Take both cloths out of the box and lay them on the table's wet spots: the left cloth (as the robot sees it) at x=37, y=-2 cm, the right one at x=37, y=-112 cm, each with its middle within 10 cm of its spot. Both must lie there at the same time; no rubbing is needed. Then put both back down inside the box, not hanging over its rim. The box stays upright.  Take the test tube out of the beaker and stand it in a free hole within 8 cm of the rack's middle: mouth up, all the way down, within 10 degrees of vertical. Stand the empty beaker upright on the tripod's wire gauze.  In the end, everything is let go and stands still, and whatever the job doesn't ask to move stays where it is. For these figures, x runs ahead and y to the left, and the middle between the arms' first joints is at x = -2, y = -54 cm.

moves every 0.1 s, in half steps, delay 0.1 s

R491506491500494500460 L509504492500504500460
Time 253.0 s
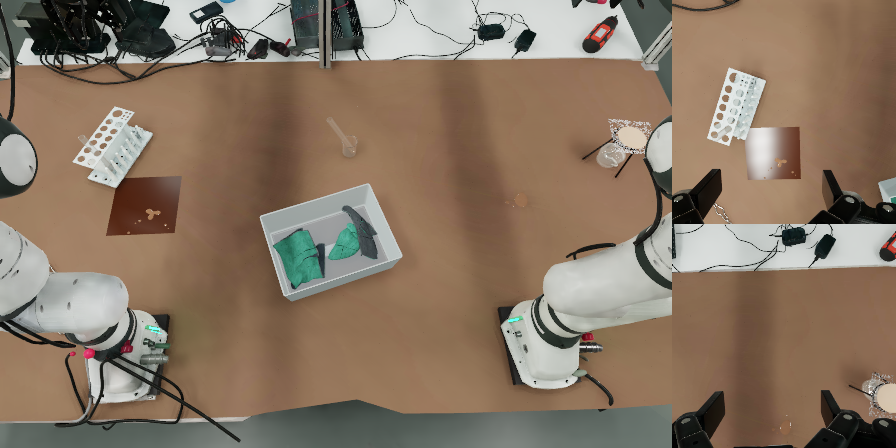C564 R649662469496596527600503503086e639617334 L372673451501600500600499502085e372618332

R481514483500488498460 L518508487500508500460
R462526468499480496460 L538518470500518500460
R455532457499472496463 L548524460502524500463
R438546439497462494473 L568538443502532500473
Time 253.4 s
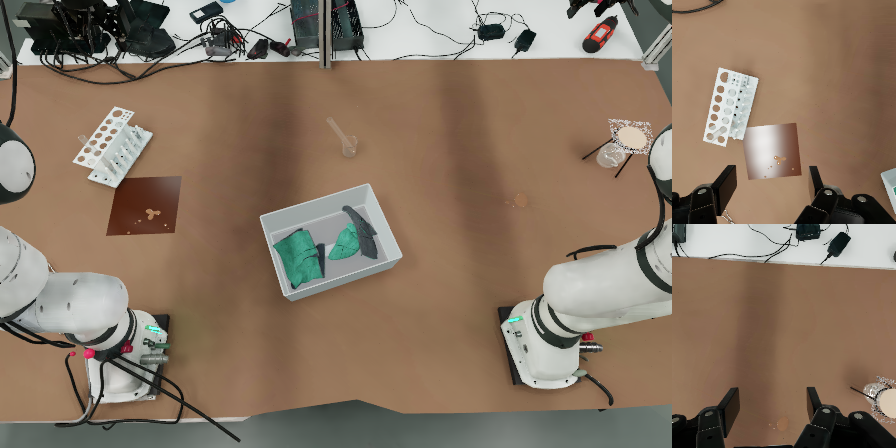C564 R642667464495597525598501518054e639615329 L379676446500600499599499490055e373617327

R426554429497454492483 L581544434502540500482
R415560423497450492492 L590550429502542500491
R419560422497450492500 L590548429502542500500
R421560422497450494500 L588548427500542500500
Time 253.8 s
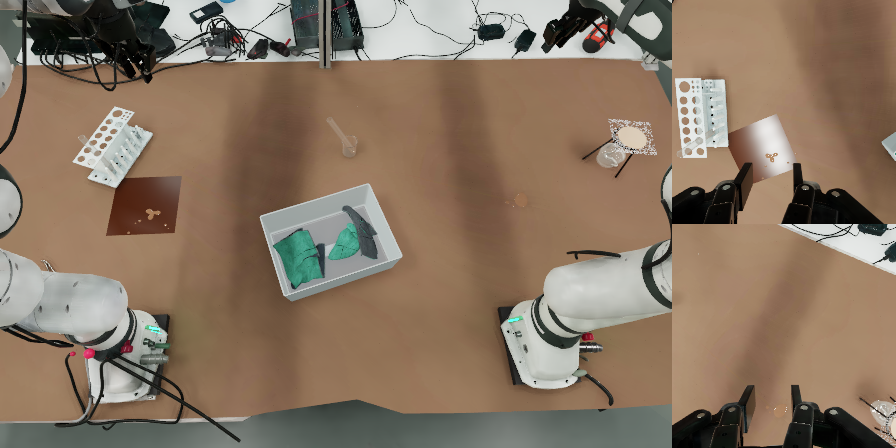C564 R626678448492598518585497552036e637614317 L397685431500600500591500459037e375614314

R417560422497450494500 L590548427500544500500
R417560422497450494500 L590546429502544498500
R419560424497450492500 L590548429502542498500
R417560424497450492500 L588548429502542500500
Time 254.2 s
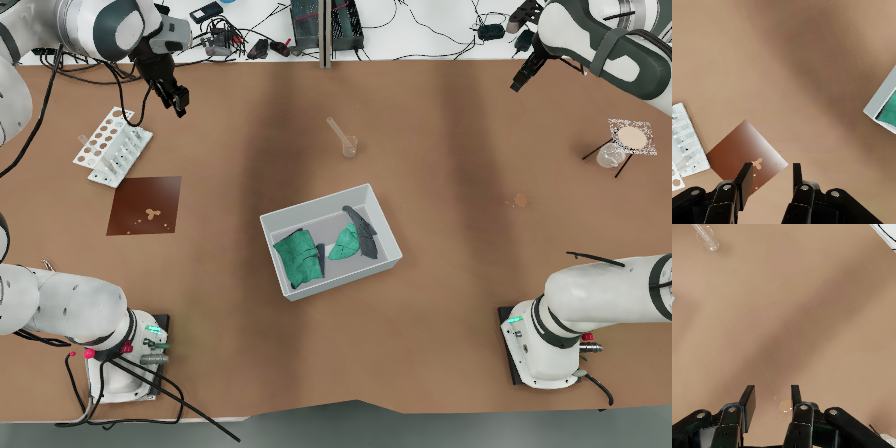C564 R608691432491599512559495580036e637614308 L416695416500600499573499432036e376614305

R417560422497450492500 L590548429502544500500
R419560424497450494500 L590546431502544498500
R421560426497450494500 L588546429500542498500
R419560424497450494500 L590548429500542500500
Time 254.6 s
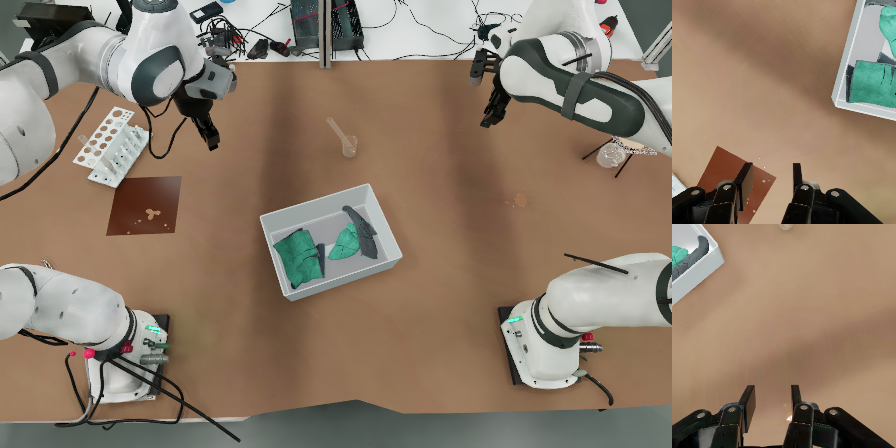C564 R590704416493600506524496597036e637614303 L435705401500600499547500412036e376614300

R417558424497450492500 L592548431500542500500
R417556424497450494500 L592550432502544498500
R420556428497452494500 L589554435500544498500
R434550442497460494500 L587562437500544498500
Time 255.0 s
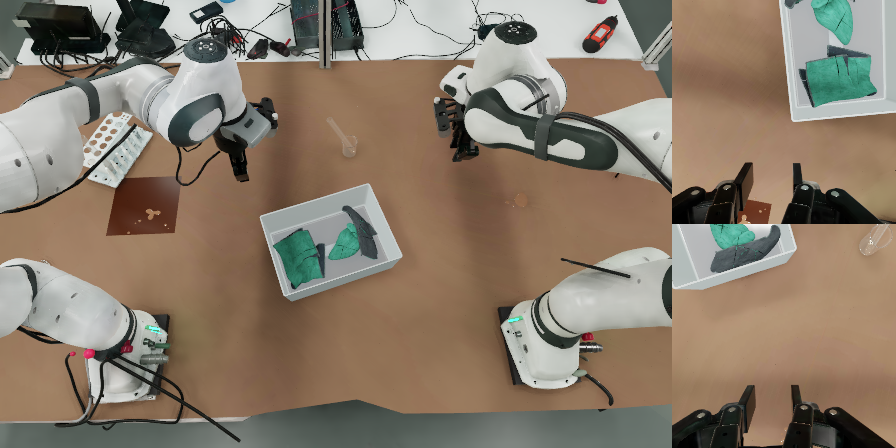C564 R573716400497600502487498599036e637614303 L454716386500600500515500401036e378614301

R446542454497468496500 L586570444500546500500
R467526473500478498500 L580578453500544500500
R476518479500486498500 L573584460500544500500
R488508490500492498500 L556576473500536498500
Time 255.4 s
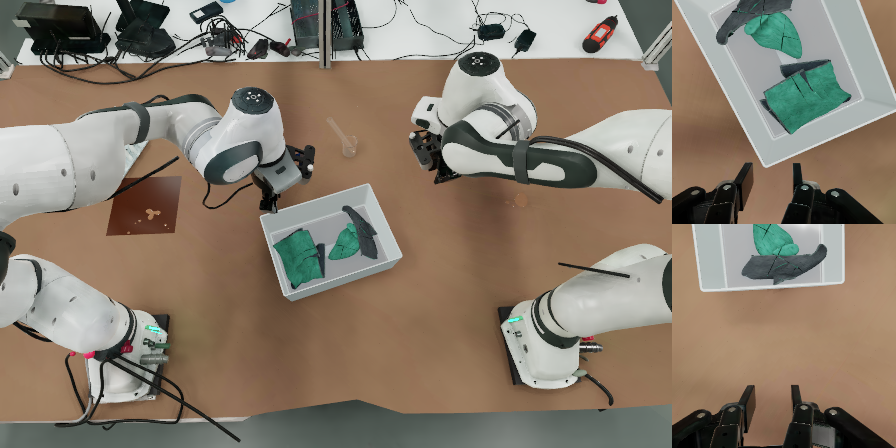C564 R565722392500600500469500595036e636614305 L471731374499600499481499402036e384615308

R495502497 L542566483502530500500
L523542494502520500500
L517528495502510500500
L506510501
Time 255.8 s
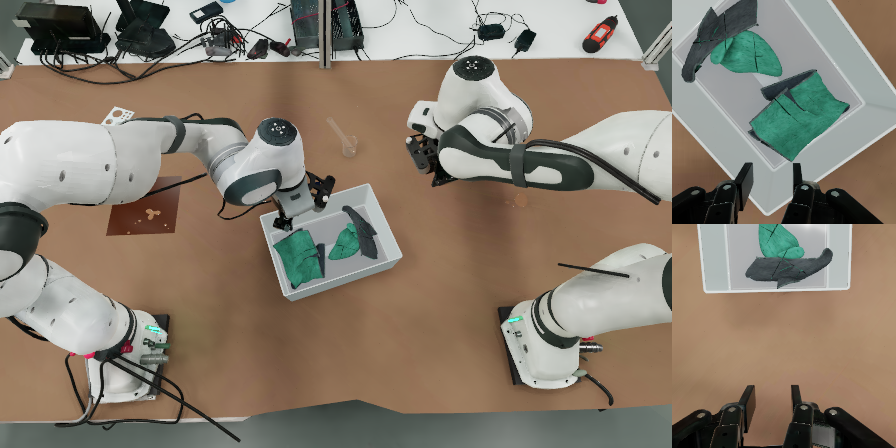C564 R564723392500600500468500595036e635614305 L477742372500600500466500406036e389616315

L504502501
hold
hold
hold
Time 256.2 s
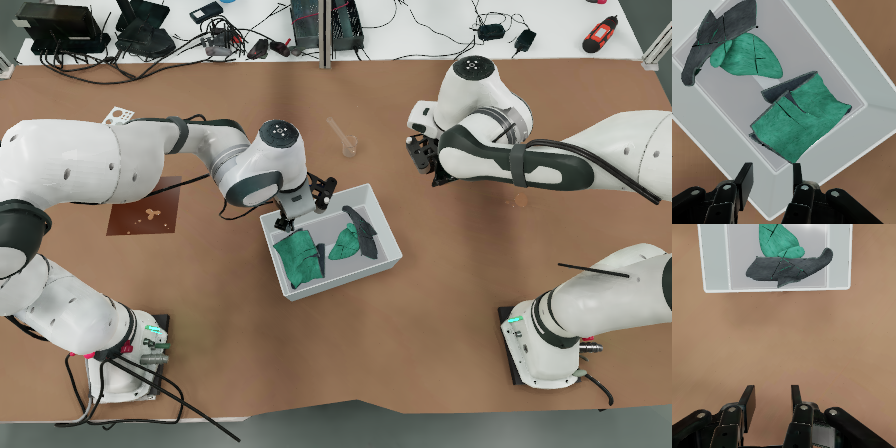C564 R564723392500600500468500595036e635614305 L478742372500600500465500406036e390616316

hold
L500512498500502500500
L499522496
L502550489500508500500
L504570485500510500500
L505598483500510498500
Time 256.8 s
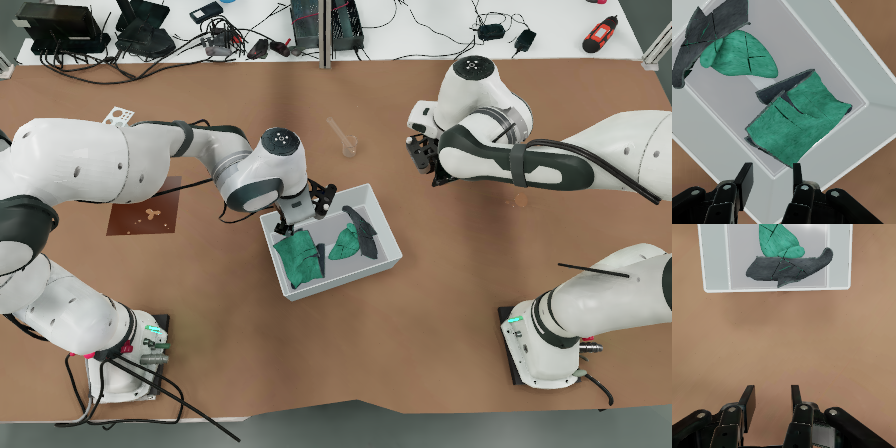C564 R564723392500600500468500595036e635614305 L478751369499600500461499408036e393618321

L506610487500510498500
L503602493500506500500
L504584499
L503550506
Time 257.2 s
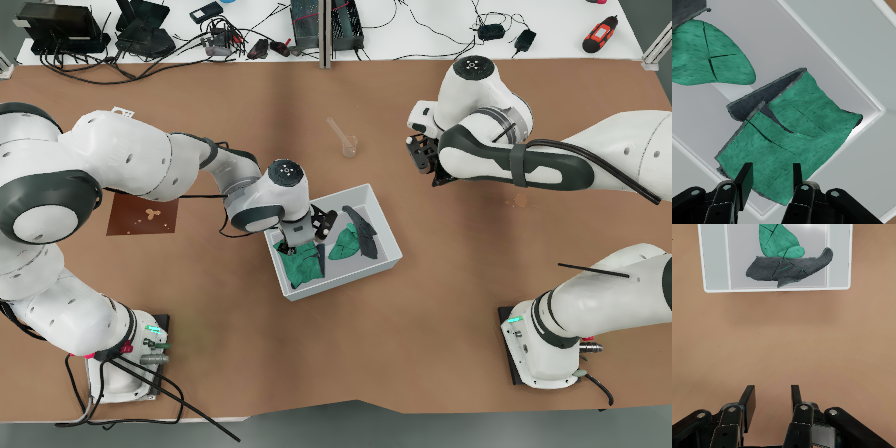C564 R564722392500600500468500595036e635614305 L478772367499600499457498410036e400623332

L503530504
L503510504
hold
hold
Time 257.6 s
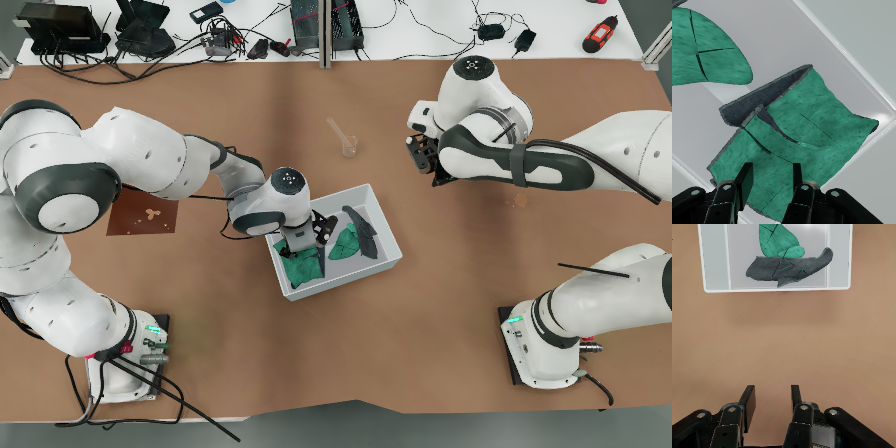C564 R564722392500600500468500595036e635614305 L479776367499600499457499410036e403626336

hold
hold
hold
L500506500
L500512500
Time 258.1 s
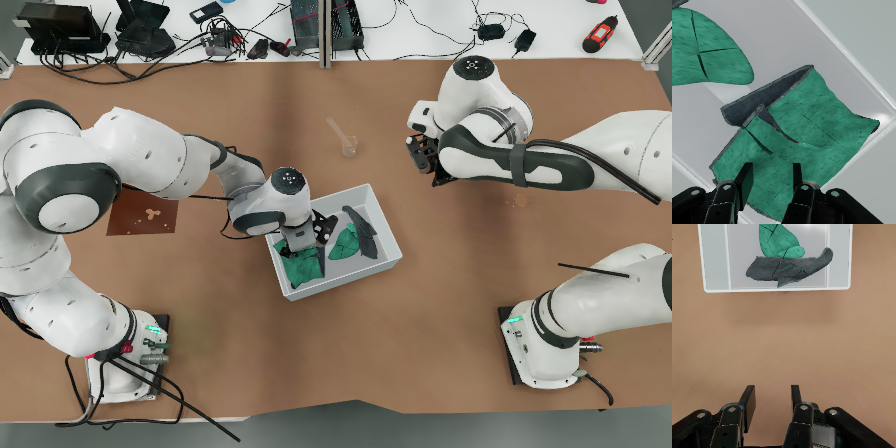C564 R564722392500600500468500595036e635614305 L479776368499600499457499410036e404626336

L500516500
L500516500
L500514500
L500500500
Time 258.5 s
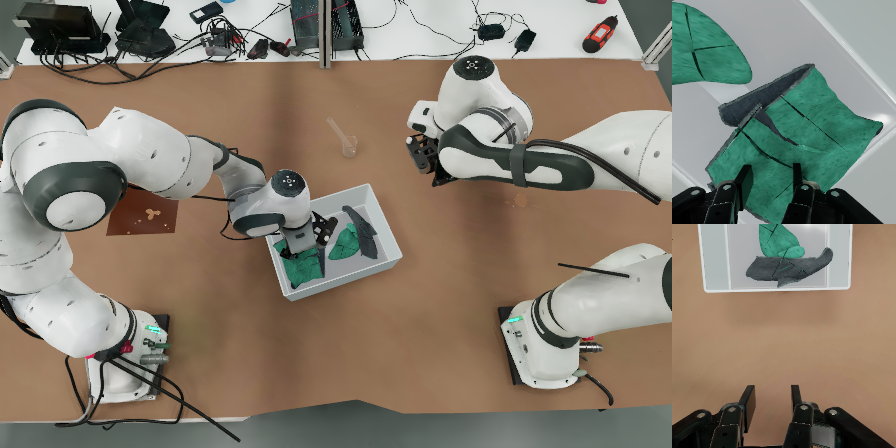C564 R564722392500600500468500595036e635614305 L479778368499600500457499410036e405627337

L500500500
hold
hold
L498502498500500500465
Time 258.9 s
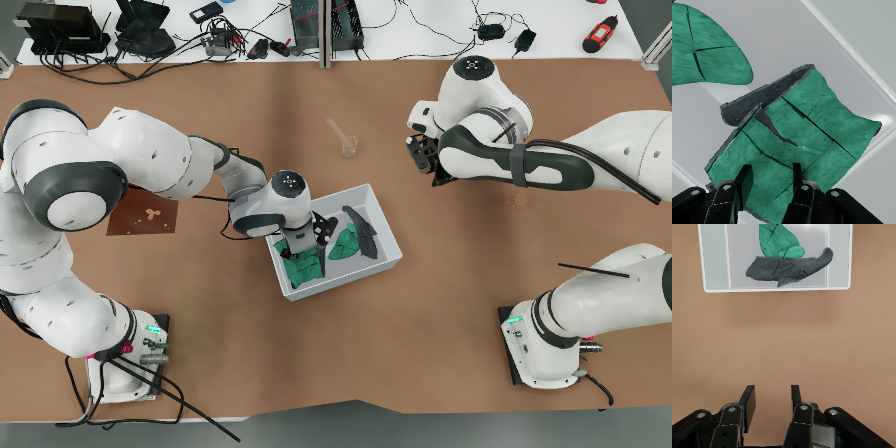C564 R564722392500600500468500595036e635614305 L479778368499600500457500410036e405627337

L498502498500500500465
L498502498500500500467
L500502498500500500477
L500500500500500500486
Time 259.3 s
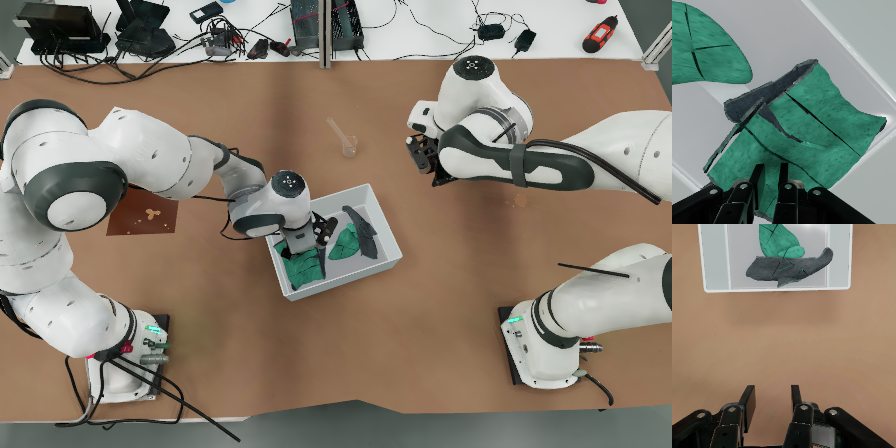C564 R564722392500600500468500595036e635614305 L478778368499600500457499410009e405627337

L502500500500500500491
L502500500500500500492
L502500500500500500492
hold
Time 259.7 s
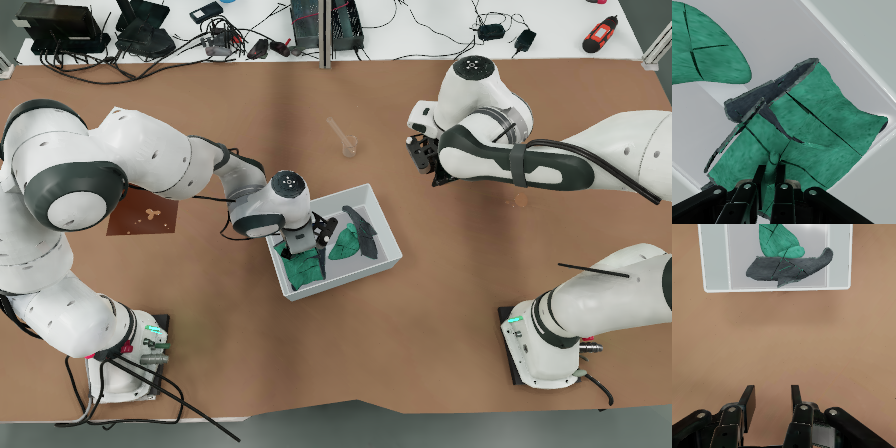C564 R564722392500600500468500595036e635614305 L479779368499600500457499410009e405627337

hold
hold
hold
hold
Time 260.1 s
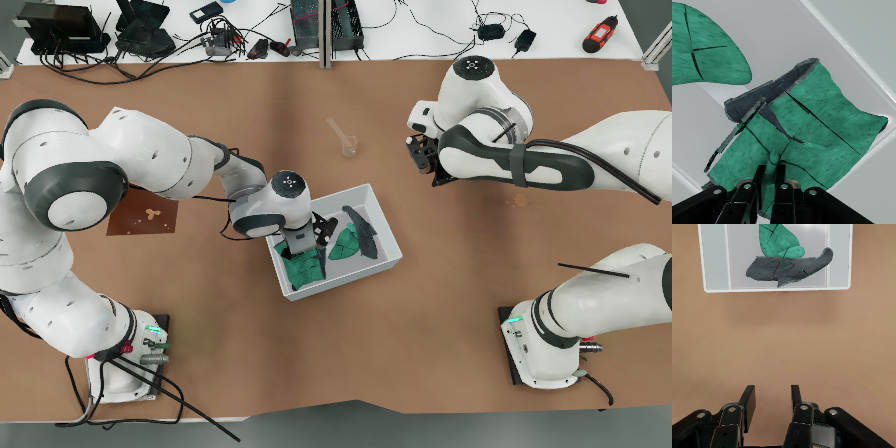C564 R564722392500600500468500595036e635614305 L479779368499600500457499410009e405627337

hold
L500488500
L500478500
L498448500
L496426501
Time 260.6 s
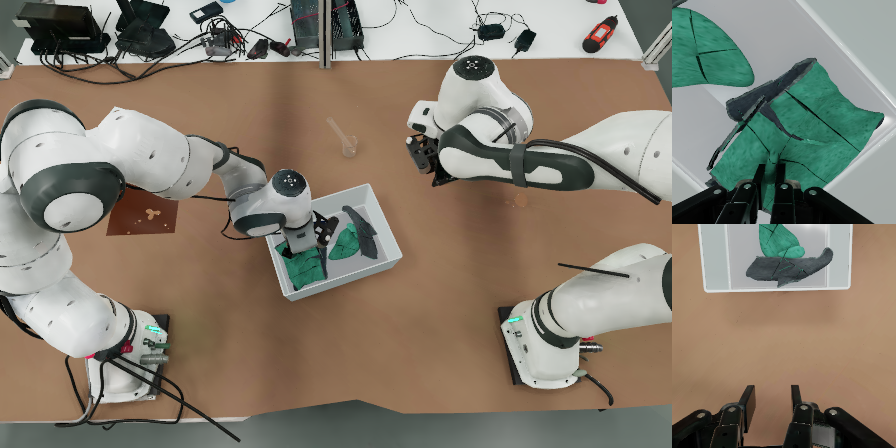C564 R564722392500600500468500595036e635614305 L479774368499600500457500410009e402625334

L494398499
L493384497
R489504498 L493374497
R481506495 L494372499
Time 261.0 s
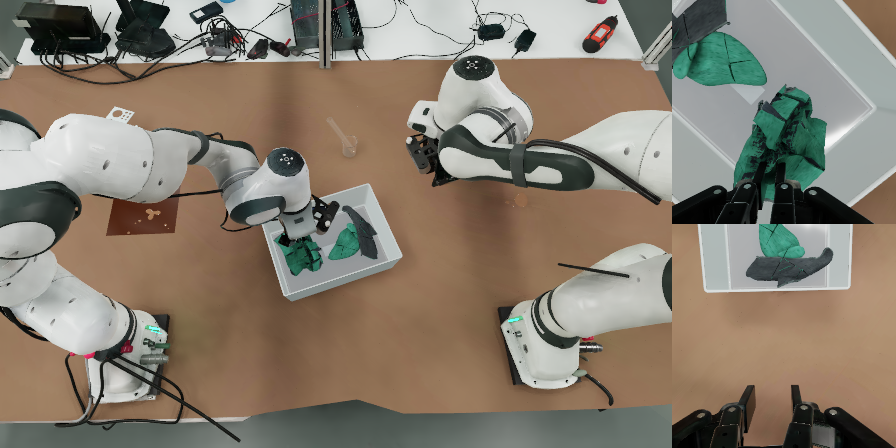C564 R564722392500600500468500595036e635614306 L479751368499600501457500410009e393618320

R455514487500496500500 L474380504498496500492
R441518483498492500500 L453386512498492500492
R430520481498492500500 L415420524498488500492
R432518483500494500500 L393450529500484498492
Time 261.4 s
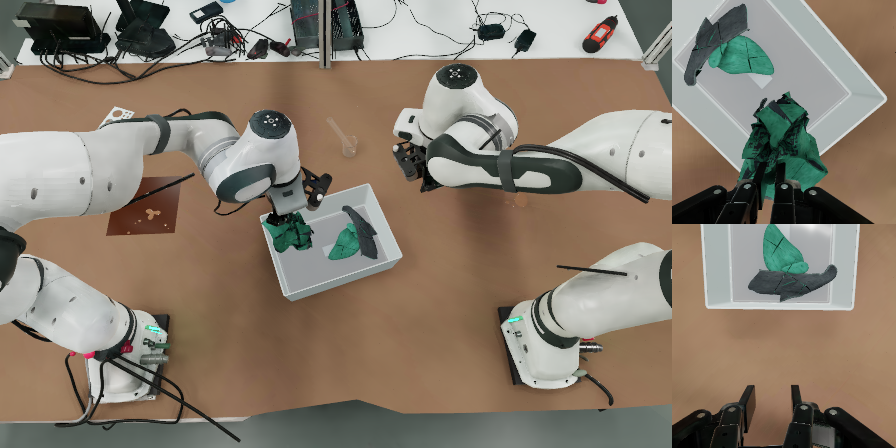C564 R554726388500600499463501593036e632614309 L470728371499600500463500407009e383615304

R432518481500494500500 L377492532500480498492
R432518479500492500500 L379508532500480498492
R432518481500492500500 L382516533500480500492
R432520481500494500500 L382516537500480498492
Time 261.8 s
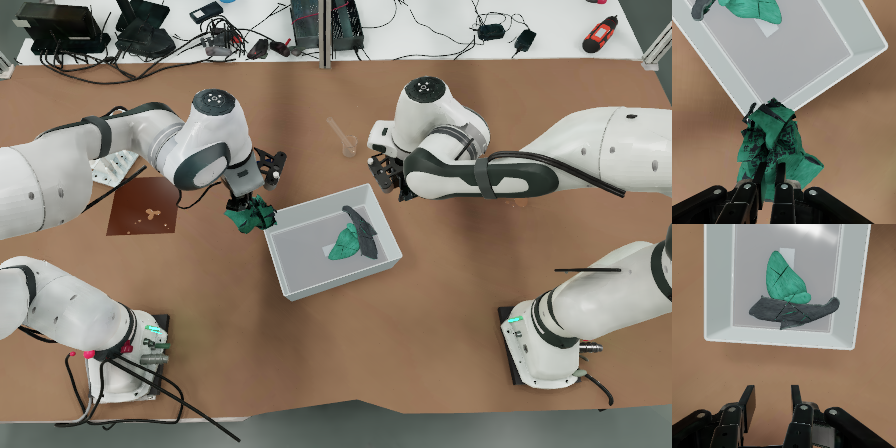C564 R540729384500600500458500591036e626615316 L445728378499600499478499402009e374615293

R432524481500494500500 L382520535502480498492
R432526483500492500500 L382524535502480498492
R439534484500494500500 L384536535502480500492
R443540483500494500500 L386540535500480500492
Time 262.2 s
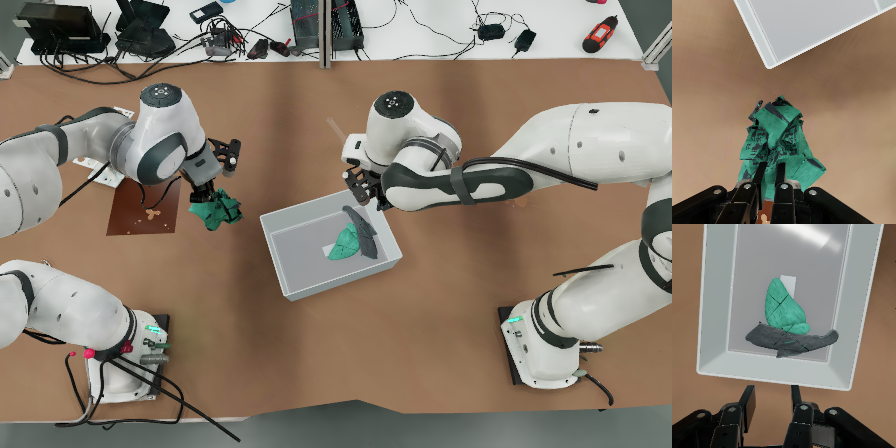C564 R527734379500600500453500588036e619616323 L421733386500600499494499400009e372616289

R451552488 L390550534502480500492
R456558489500496500500 L394556533502480500492
R467566493 L398566533502480500492
R475568496 L400570534500480500492
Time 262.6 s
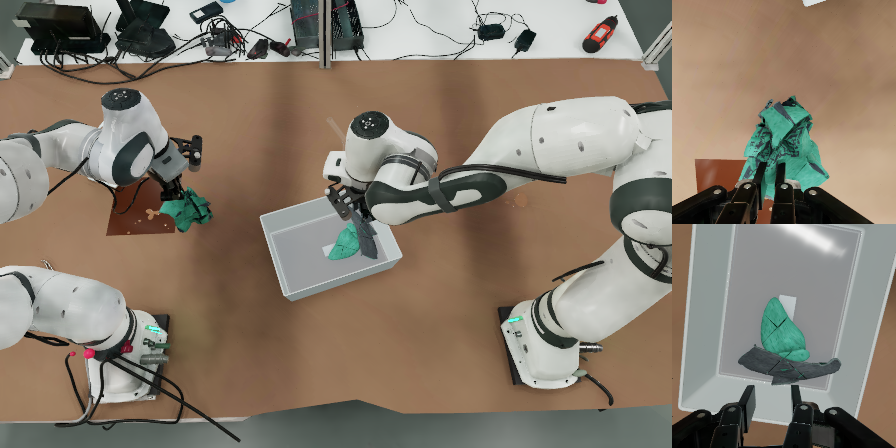C564 R519746376500600499450500587036e612620332 L398745392499600500510500401009e372615295

R486570498 L404574534500480500492
R492572501 L406578531500480500492
R496572501 L417576527502482500492
R496574501 L423570527502484500492
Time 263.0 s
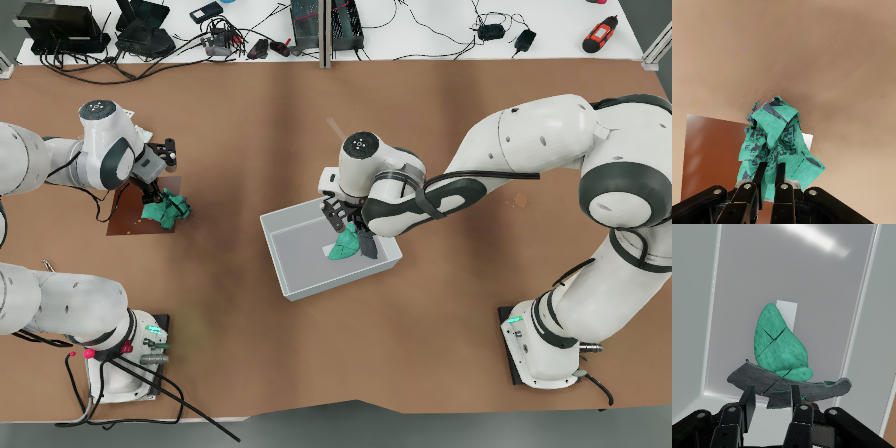C564 R517761376500600499450501587036e605625339 L379761398500600499526499403009e373614312

R496570501 L449558520502488500492
R496568501 L466548514500494500492
R496550503 L487540506
R494534501 L488540504500498500492
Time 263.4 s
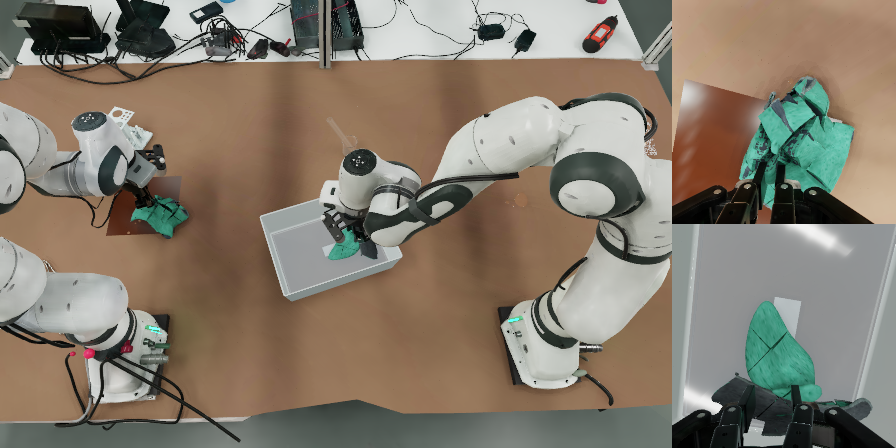C564 R517774376500600499450501587036e600630344 L371772401500600499531499405009e372616326

R494512501 L494534501
R496504501 L498528500
L498510502502500500539
L498502502502500500539
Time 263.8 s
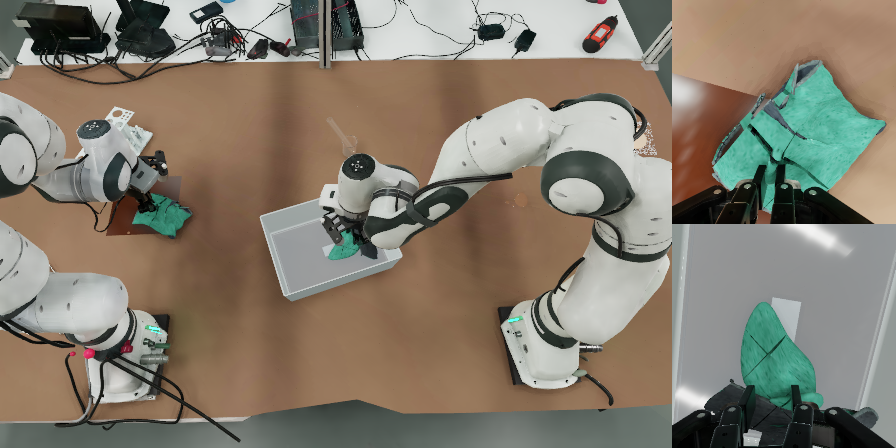C564 R517775376500600500450500587036e599631346 L370777401500600499532499405011e372618333

L500498500500500500537
L500498500500500500528
L500492500500500500519
L500484500500500500510
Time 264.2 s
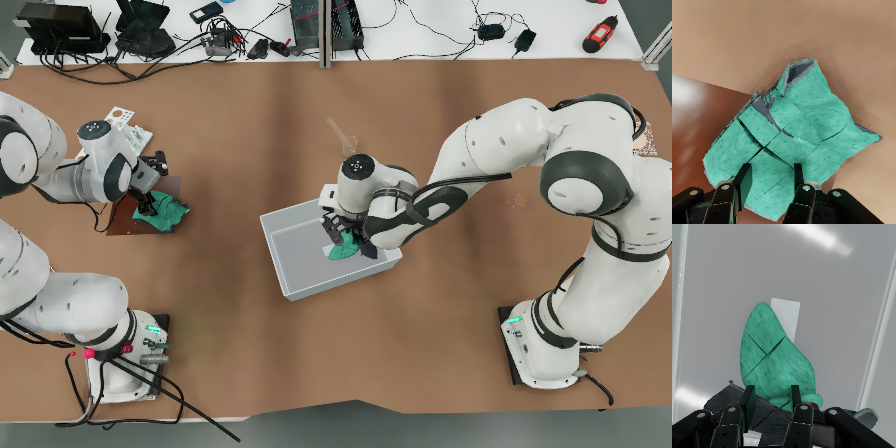C564 R517776376500600500450500587036e598631346 L370777402500600500532500405047e372618331

L500464498
L499450496
L499444496
L499448494
